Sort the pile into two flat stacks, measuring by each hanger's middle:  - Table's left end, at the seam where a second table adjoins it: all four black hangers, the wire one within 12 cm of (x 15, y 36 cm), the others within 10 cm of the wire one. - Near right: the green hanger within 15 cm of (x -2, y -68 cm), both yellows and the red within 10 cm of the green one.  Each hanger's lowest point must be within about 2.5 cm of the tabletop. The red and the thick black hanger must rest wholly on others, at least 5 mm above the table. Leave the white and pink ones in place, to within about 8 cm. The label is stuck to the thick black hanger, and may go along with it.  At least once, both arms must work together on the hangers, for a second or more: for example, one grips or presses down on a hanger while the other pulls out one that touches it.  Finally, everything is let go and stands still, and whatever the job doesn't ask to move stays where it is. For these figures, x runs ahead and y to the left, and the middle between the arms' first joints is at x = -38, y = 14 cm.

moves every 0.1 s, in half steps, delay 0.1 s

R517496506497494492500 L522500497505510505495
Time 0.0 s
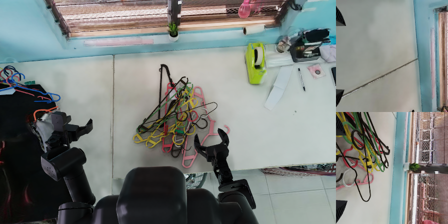C567 R539760341477526594597499524094e569740201 L398766357516559579598497483095e422760242

R534492514492488487500 L546502494509518509495
R568476530487476473500e610496563 L587508485518534516484
R593470539483468462500e644482589 L616508480525548523485e491494396
R617458550484464452500 L634514472525554527476e463482392
R621460552480462452500 L635516467526556531482
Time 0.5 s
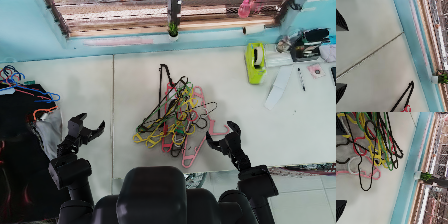C567 R555758347464547580585482549094e591734216 L420765355533548581586521453076e420759229

R628458555480462452500 L643516468528558529476
R627462553480462452500 L641518471528558529483e430474472
R619468548480464454500 L642516473524558529477e422478504
R612474545479466458500 L644516472520558530483
R585482532484476470500 L644510476504548530482
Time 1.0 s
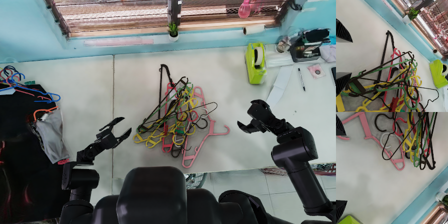C567 R583749358464576554549467580094e617712239 L457768348561542567543554428043e409755224

R561486523491486479500 L642510477488540532489
R529498509495492491500 L648494478486540530487
R511498505 L649494480484540530491
L643492483485538528488
L639494483487538526491
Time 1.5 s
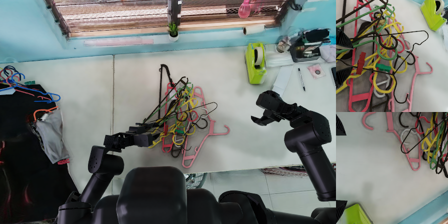C567 R591748361468581549541465584094e621702246 L493771341563569536499547412026e411756248

L603496487491528521492
L570496493494518515495e528480581
L532500498497508506500e506484546
L510498501
hold
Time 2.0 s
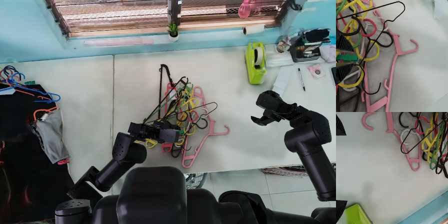C567 R591748361468581549541466585094e621702247 L508771339560577523481541411018e419755266

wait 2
L500520498
L501540494
L505550489498498500500
L507546493
L512534497e493496505
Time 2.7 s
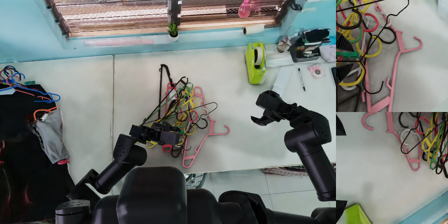C567 R591748361468581549541466585094e621702247 L509778339560577524482541411018e418755264

L514526500e494494513
L506514503500500500482
L502506502498500500482
L502500500500500500489
hold
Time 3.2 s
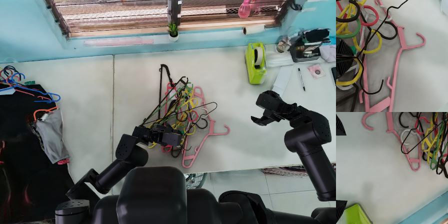C567 R591748361468581549541466585094e621702247 L511782339560577523482540410003e417754265

L502484500e490492515
L502470500e489488524
L500446502
L500434500
L502436504
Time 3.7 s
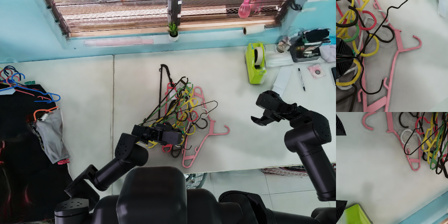C567 R591748361468581549541466585094e621702247 L510774338559577523483540410003e416753269

L504446503
L502470502
L502486502e495492513
Le495494509
hold
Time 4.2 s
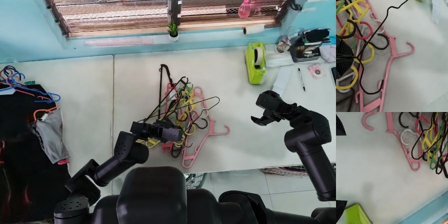C567 R591748361468581549541466585094e621702247 L511767339560577523483540410003e416751272

hold
hold
L479502507498494500498
L458506515496486500498
L419512530492474501498
L392516537490466501498
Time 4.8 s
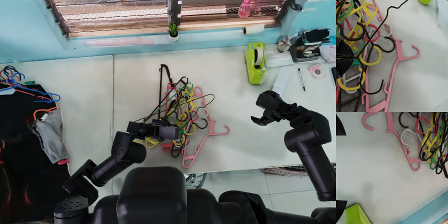C567 R591748361468581549541466585094e621702247 L502768342557578527491538408003e413751271

L371520546490460503498
L367520547490458503498
L365520547490456501498
L367520547490456501498
L365522547488458501498
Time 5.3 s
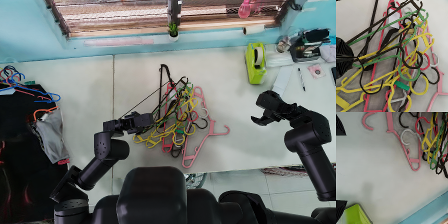C567 R591748361468581549541466585094e621702247 L469773354543581539526530408003e404750266

L363520549488458501498
L367524547488456501498
L372526544488456501498
L419544530494474503498
L462562515500490502498
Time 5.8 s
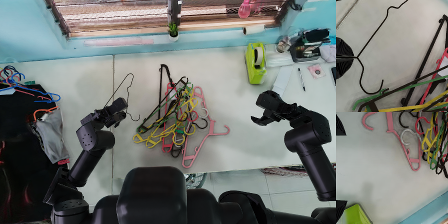C567 R591748361468581549541466585094e621702247 L438779366527585545555524420003e401749265

L496562497
L497546494
L500520498498500498516
L502508498498500498516
L502502500500500498513
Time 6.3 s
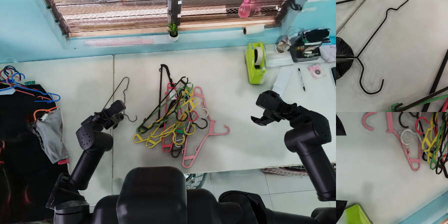C567 R591748361468581549541466585094e621702247 L437788366527586544556523420013e402751261

L502502500500500500505
hold
hold
hold
hold
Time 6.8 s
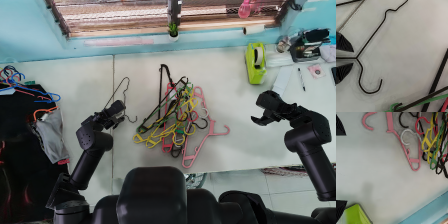C567 R591748361468581549541466585094e621702247 L437788366527586544556523420017e403751262

L499480494
L497460488
L532442514504498479500
L569438538505492457500
L600444556505488443500
L611454567506486437500
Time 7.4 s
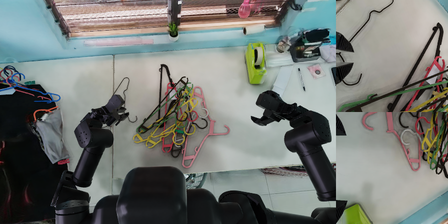C567 R591748361468581549541466585094e621702247 L450777370546575547564509424017e411752265

L619468570506486433500
L619480570504484433500e603508516
L619492568490488453500e558482547
L615494569478492472500
L619482570474496487500
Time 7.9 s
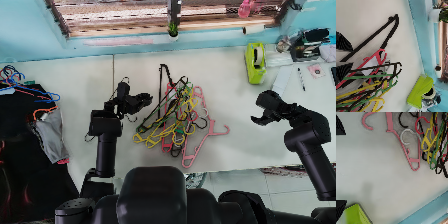C567 R591748361468581549541466585094e621702247 L482772388570549552569473433017e432750276

L615486565469498496500
L583486550476500501500
L553490538484502502500
L523496519492500503500
L501498510
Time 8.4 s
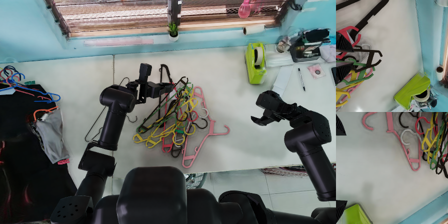C567 R591748361468581549541466585094e621702247 L501770399571557543569459440017e433735296

hold
hold
hold
hold
hold
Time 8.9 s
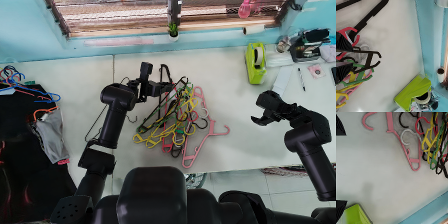C567 R591748361468581549541466585094e621702247 L501770399570557543569459440017e433733297

hold
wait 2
L500510498501502508500
L500518496502502518500
L500528496503502528506
L500532496506504534506e496482515
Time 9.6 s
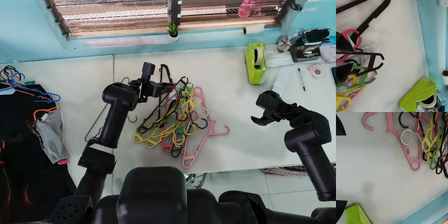C567 R591748361468581549541466585094e621702247 L501774399564564543573468439018e433732298

L504528500505504526506e496480515
L504522502502502516500
L507520507501500506500
L515518508
L508512503500502500476
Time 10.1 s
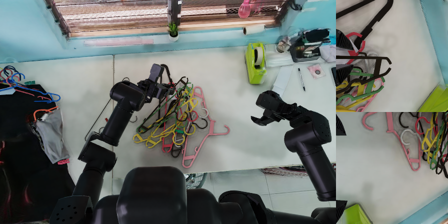C567 R591748361468581549541466585094e621702247 L503779400556570544575479437024e434729300

L504504502500502502476e489486509
L502498502500500500484e485486510
L494500503500500502495
L496488500500500502495
L500472500500500500495
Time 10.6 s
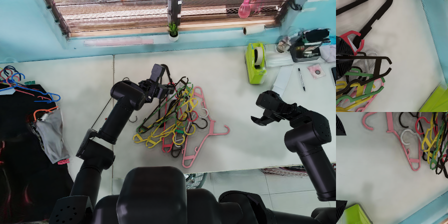C567 R591748361468581549541466585094e621702247 L503780400556571543575479437006e432726302

L504446502
L502430502e482470516
L502434504e480468519
L497450504
L500474500
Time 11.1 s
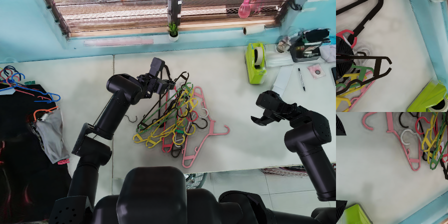C567 R591748361468581549541466585094e621702247 L503766400556571543575479437006e430722304

L500490502
hold
hold
hold
hold
hold
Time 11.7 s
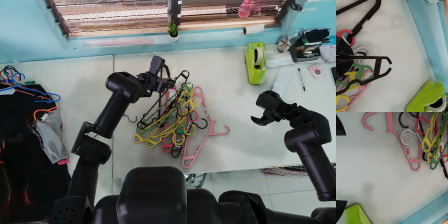C567 R591748361468581549541466585094e621702247 L503765400557570543575479437006e430721305

hold
hold
R488504501503494492500 L482502500500502502495
R474508501506488485500 L462506501
R444514501515474474490 L428510505500504504495
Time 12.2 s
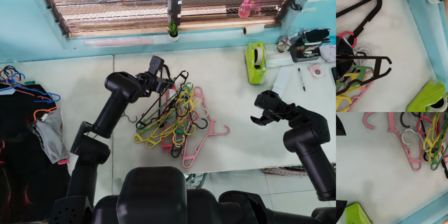C567 R589748362470582549536462585094e621700248 L499765400556571543574480436006e426720305

R426518503520464463490 L406516505501508506495
R409524501519458457484 L382522508501510510495
R407524501521458455488 L376520509501510510495
R401528498523456455485 L372522510503510510495
R399530498523456455489 L372524508501510510495
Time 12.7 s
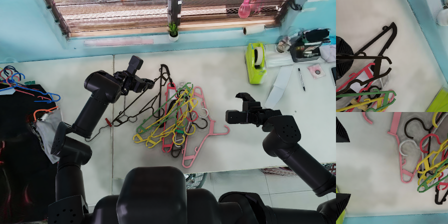C567 R569752364484579559486439578076e620690259 L471770402556573538569484429006e410717303

R393532497508464463485 L372526506499510510495
R387534498492472471489 L374522507501508510495
R379530503483478476485 L382530508501508510495
R374530505475482481490 L392538505501508508495
R368526510476484485486 L438552502
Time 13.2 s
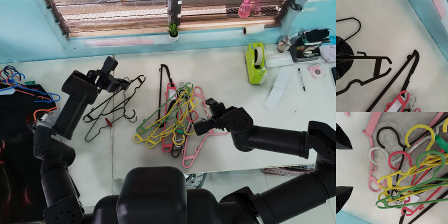C567 R539761364491587549453453575056e605670290 L441777404554577534563490423006e401714301

R367526514476488485489 L474564501
R367528512476488485485 L503556496
R365526515476488487489 L503542494
R369528514474488487485 L502520496498500500514
R369526516476488485490 L503508496498500500513
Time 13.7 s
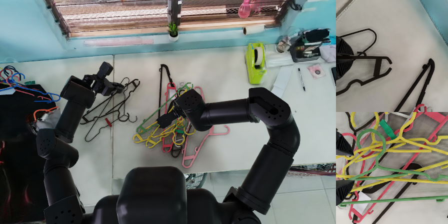C567 R506769366500597526439480577037e571668315 L437787404553578535564491424007e403715301

R375526515478490487486 L503502496498502500510
R381524515478492489490 L504502498
R413518513485494492491 L504502500e506510497
R439512513491496495495 L506502499e504510498
R475506507e474530501 L508502497
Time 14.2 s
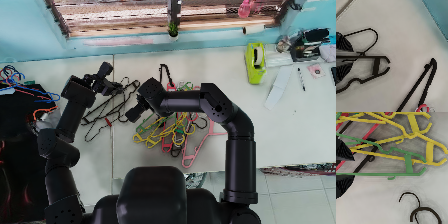C567 R481775368510599509432500574022e543675322 L438787404553578534563490423017e404716301

R490500503e498520502
hold
hold
hold
hold
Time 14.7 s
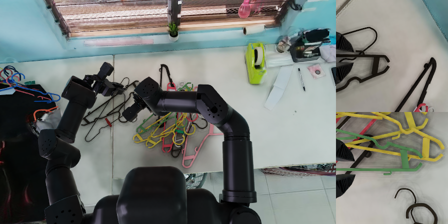C567 R480775368510599509432500574021e541679322 L438787404553578534563490423017e403716301

hold
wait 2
R503518506 L491480493
R505536509 L482460486
R507544507 L461436462504494500500
R507540505498500500500e502544502 L448422438506488499500
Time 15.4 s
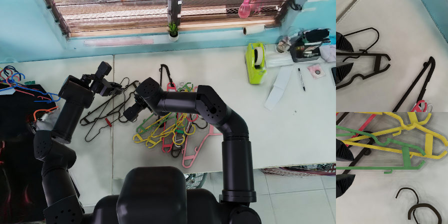C567 R480780369509599509432499574021e540682322 L434780400552578535565490425017e395715294

R505534505e506542499 L437420415508486501500
R500530500 L438424405510486501500
R498516500498500500479 L433436395510486501500
R498504500500500500479 L426446392508484501500e424492372
R498500500500500500487 L424454388508482501500e433478365
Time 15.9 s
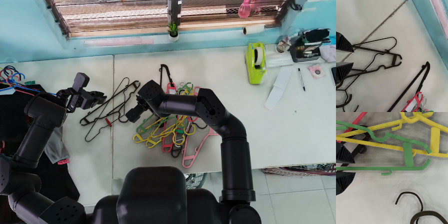C567 R481786370509599508433500574006e541688322 L416762376546575548576495435017e370710268

R498500500500498500495e510518499 L424454388508482499500
R500486500500498500495e514512500 L423466399506484501500
R498490496498502502495 L454480437504490503500
R498476502 L489496447500500504500
R500482504 L471492447500494502500e507308475
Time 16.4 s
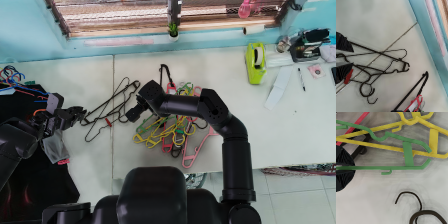C567 R481784369509599507433501574006e543689322 L405752356542570558582498442017e359688242

R499458506 L443492447498486504500
R500438502e518482502 L452490451500488502500
R497432506e518482502 L480492470
R497448504 L491498489
R498470504
